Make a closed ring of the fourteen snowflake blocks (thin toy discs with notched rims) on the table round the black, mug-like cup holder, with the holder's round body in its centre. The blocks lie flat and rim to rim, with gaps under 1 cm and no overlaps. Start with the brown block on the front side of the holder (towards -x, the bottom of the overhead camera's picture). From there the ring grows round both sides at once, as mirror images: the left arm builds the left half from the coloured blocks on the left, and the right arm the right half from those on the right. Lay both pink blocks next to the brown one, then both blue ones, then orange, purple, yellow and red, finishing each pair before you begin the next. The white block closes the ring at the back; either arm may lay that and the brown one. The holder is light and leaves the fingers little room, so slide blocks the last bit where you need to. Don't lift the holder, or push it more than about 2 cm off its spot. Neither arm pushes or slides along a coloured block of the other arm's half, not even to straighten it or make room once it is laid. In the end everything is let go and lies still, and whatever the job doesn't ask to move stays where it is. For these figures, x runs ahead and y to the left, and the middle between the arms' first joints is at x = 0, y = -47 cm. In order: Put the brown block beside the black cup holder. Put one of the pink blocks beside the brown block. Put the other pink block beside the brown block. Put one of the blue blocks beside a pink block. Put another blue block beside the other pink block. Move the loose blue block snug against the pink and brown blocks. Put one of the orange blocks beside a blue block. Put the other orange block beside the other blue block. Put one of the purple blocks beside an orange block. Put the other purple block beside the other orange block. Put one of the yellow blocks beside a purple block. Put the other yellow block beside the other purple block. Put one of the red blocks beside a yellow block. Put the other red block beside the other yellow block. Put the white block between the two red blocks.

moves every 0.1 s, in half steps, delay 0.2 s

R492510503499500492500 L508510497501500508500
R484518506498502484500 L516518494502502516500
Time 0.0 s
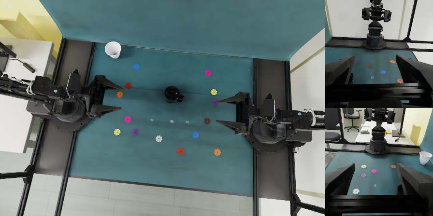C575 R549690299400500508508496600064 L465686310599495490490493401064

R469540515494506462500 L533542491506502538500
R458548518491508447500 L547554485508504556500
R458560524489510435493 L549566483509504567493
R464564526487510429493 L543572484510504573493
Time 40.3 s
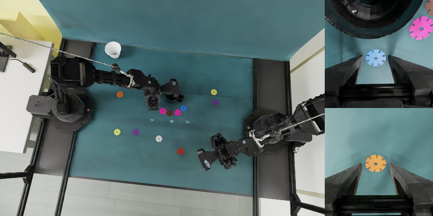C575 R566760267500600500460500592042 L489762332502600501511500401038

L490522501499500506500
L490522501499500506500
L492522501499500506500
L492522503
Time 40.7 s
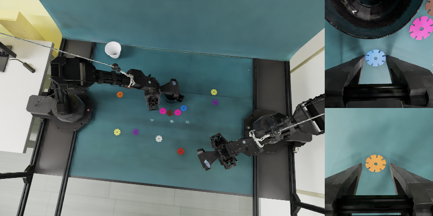C575 R566760267500600500460500592042 L489762332502600500511500401032

L492522501499500506495
L490524501499500506495
L492522501499500506495
L492522501499500506506
L492522501
L492500501500500504500
L490478501500500502500
L501460486501510490500
L511450473502518480500
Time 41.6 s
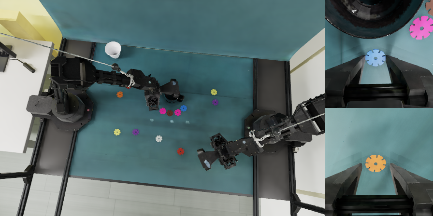C575 R566760267500600500460500592042 L488762332500600500511500401031

L518466456501528470500
L521486446499534466500
L523508466500522476500
L522524484499510490500
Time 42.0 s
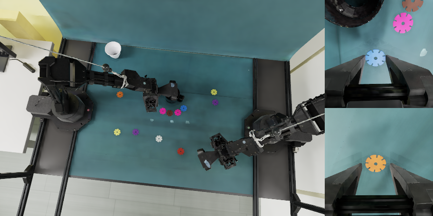C575 R566760267500600500460500592042 L492755326517599500497501400031

L518532498
L514540501
L512526503
L510516503
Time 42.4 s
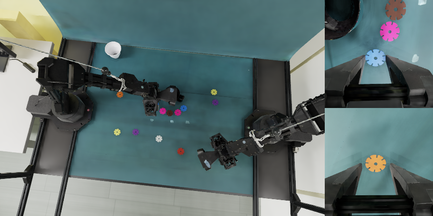C575 R566760267500600500460500592042 L494757324522598499493500400031

L506512499
L506512501
L504512502
L506510501
L504508502
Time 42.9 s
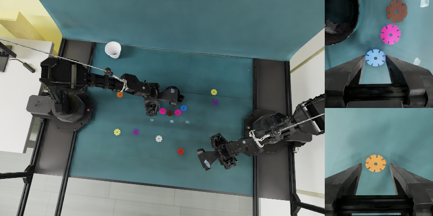C575 R566760267500600500460500592042 L495759324522598499493500400031

L502504502
hold
hold
hold
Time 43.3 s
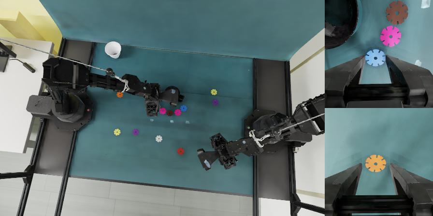C575 R566760267500600500460500592042 L496759324521598499493500400031

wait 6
R502504502 L500508502
R506508503 L504514500
R506510501 L502514500
R506514503 L500510502
R508512503 L500504500500500498514
R509510505504500496500 L500502500500500500511
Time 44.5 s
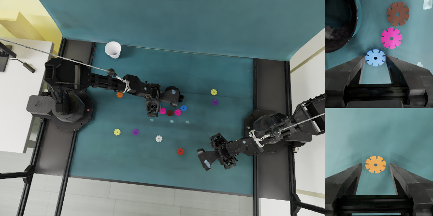C575 R566761267499600499460500592042 L496761324521598499493500400031

R508510503 L498502502500498500506
R506508501 L496504500
R506506501 L498490500
R504504502 L498478500
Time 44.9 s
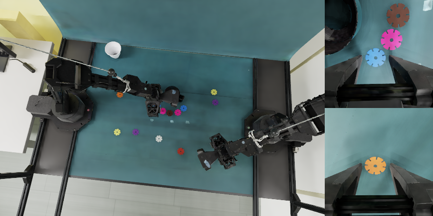C575 R566762267500600500460500591042 L496761324522598499492500400042

R506506501502500498493 L486464505500498502500
R504506500502500498493 L477448510500494500500
R504506502502500498491 L440456526500484504500
R502506504502500498494 L404478542501476512500
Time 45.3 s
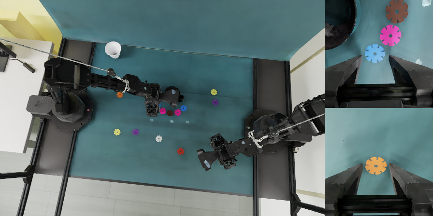C575 R566762266500600500459500591038 L495759324520598498492500400042

R503506506502500498492 L375492553500472516500
R503506506502502498494 L365496556500470518500
R503492506500502500495 L361496554498468518500
R503478506500500500495 L358500551498468518500
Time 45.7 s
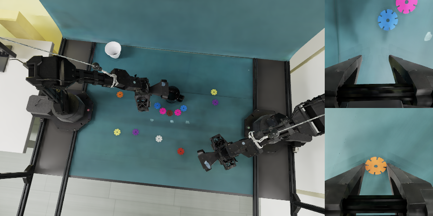C575 R567762266500600500459500591032 L477755332512599501507500400042

R496460519500502502505 L378502543498472516500
R485448528498502504500 L401504534497478514500
R464460562495506511500 L429520513499488510500
R449476588493508515500 L446534500499494506500
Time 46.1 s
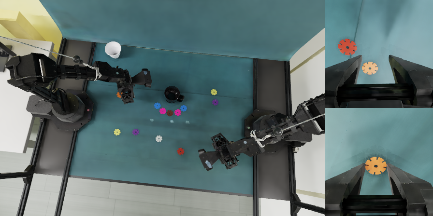C575 R567759268501600501459500591032 L459755339504600501522500402042

R437486611494512517500 L461536492
R436490619494512519500 L469532489
R434492621492512519500 L475522492
R432494622492512519500 L481514496
